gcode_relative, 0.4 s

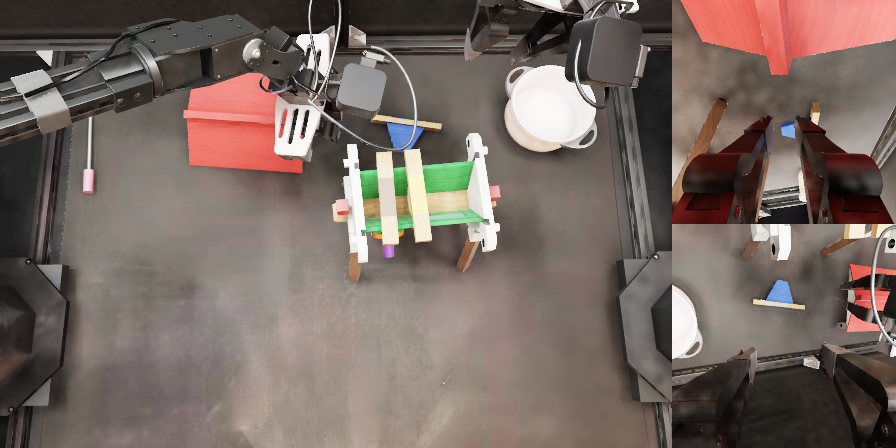R 283 -166 230, -14 29 -95, -7 95 30, 49. L 277 6 66, -1 -45 -89, 97 -20 10, 15. Camera 4 -1 705, 20 1 -98, -1 -100 -1

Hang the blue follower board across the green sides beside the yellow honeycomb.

T1 G91 G1 X0.0 Y0.0 Z0.0 A0.0 B0.0 C0.0 S50.6
T2 G91 G1 X11.7 Y-14.0 Z-8.5 A-1.3 B-1.3 C0.9 S15.8
